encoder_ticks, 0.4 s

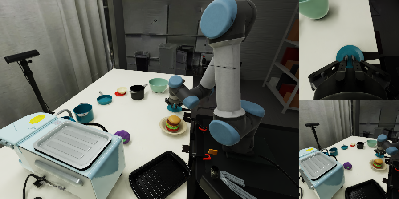R joints -221 -72 145 -183 -111 46, 345 -242 26, 0 -49 -87, -100 1 0, 14. Camera 298 660 608, 21 -83 -51, -97 -24 0
-465,1231,3697,-36,780,2570,14

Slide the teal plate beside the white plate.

-430,1199,3737,-16,782,2605,14
